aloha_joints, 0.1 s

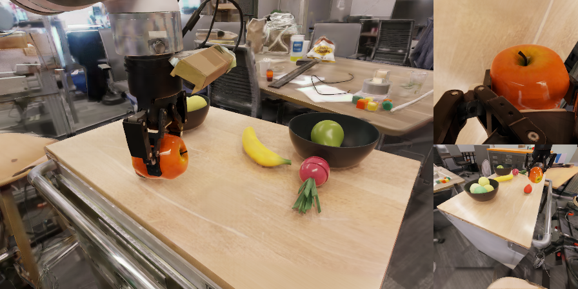R joints -7 -8 -4 -146 -1 138 -122, 437 -81 70, 1 1 -100, -93 -36 -1, 70. Camera 207 -385 292, 68 57 -47, 63 -78 -3
[-0.116, -0.142, -0.072, -2.542, -0.017, 2.409, -2.126, 0.80]

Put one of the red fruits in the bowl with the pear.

[-0.116, -0.159, -0.070, -2.529, -0.014, 2.368, -2.102, 0.35]
